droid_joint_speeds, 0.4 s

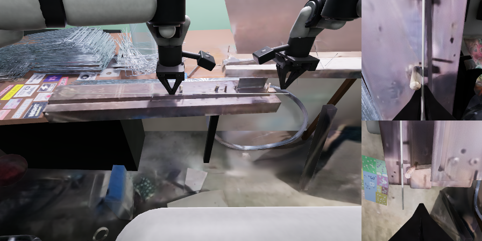R joints -83 54 -71 -90 5 23 -90, 498 -248 64, -17 -1 -99, 98 6 -17, 0. L joints -88 39 -74 -106 15 57 -72, 476 81 64, 0 0 -100, -100 -1 0, 4. Torso joints 699. Base. Camera 64 59 369, 70 -1 -72, -1 -100 0

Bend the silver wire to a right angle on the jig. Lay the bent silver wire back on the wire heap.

[-0.16, 0.29, -0.33, -0.38, 0.27, 0.00, 0.20, 1.00, 0.00, 0.00, 0.00, 0.00, 0.00, 0.01, 0.00, 1.00, 0.000, 0.000, 0.000, 0.000]
